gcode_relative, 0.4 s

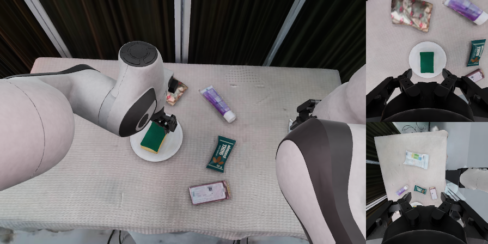R 340 -247 333, 5 0 -100, -100 1 -5, 85. L 462 79 121, -2 2 -100, -36 -93 -1, 85. Camera 173 -21 848, 38 2 -92, 6 -100 1

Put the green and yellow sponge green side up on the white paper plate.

M2
